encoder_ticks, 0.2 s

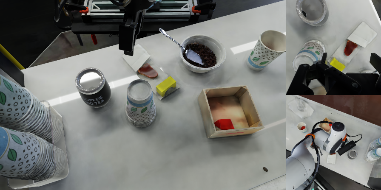R joints 9 -15 -8 -146 -10 129 -68, 423 -7 198, -3 -11 -99, -97 23 0, 83. Camera 745 21 532, -46 -1 -89, 0 100 -2
2155,1878,1962,388,1935,3515,1278,83

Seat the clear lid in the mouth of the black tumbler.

2169,1819,1993,353,1932,3485,1332,84
